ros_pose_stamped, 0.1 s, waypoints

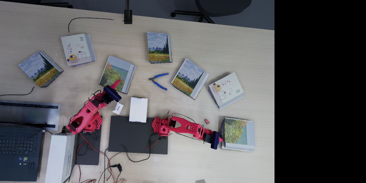R -76 -525 10, -21 -91 -35, -40 -24 88, 7. L 150 69 114, 52 -40 -75, -65 39 -66, 69. Camera -3 -5 945, 17 -4 -98, 6 -100 5
right_pose: {position: {x: -0.0761, y: -0.5246, z: 0.0103}, orientation: {x: 0.787, y: -0.231, z: 0.033, w: 0.570}}
right_gripper: {position: 0.0069}
left_pose: {position: {x: 0.1499, y: 0.0694, z: 0.1136}, orientation: {x: -0.449, y: 0.821, z: -0.323, w: 0.141}}
left_gripper: {position: 0.0688}

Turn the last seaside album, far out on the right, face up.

right_pose: {position: {x: -0.0700, y: -0.5042, z: 0.0152}, orientation: {x: 0.809, y: -0.238, z: 0.031, w: 0.536}}
right_gripper: {position: 0.0103}
left_pose: {position: {x: 0.1507, y: 0.0694, z: 0.1141}, orientation: {x: -0.456, y: 0.817, z: -0.324, w: 0.144}}
left_gripper: {position: 0.0690}
